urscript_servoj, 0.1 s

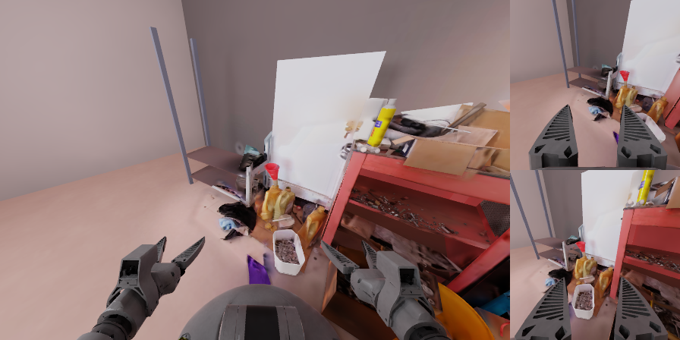R joints -129 3 8 -164 4 -16 5, 333 -263 103, 93 -1 -37, 0 -100 3, 119. L joints 128 -4 -8 -163 -6 17 -5, 335 260 96, 93 1 -37, 1 -100 2, 119. Base. Camera 37 24 548, 86 1 -50, 2 -100 1
servoj([-2.2463, 0.0513, 0.1468, -2.8546, 0.0713, -0.2829, 0.0935]) # right
rq_move(2) # right
servoj([2.2319, -0.0617, -0.1392, -2.8398, -0.1087, 0.2904, -0.0918]) # left
rq_move(3) # left
set_base([0.000, 0.000, 0.0000])

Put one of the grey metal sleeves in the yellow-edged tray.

set_base([0.008, 0.000, 0.0097])
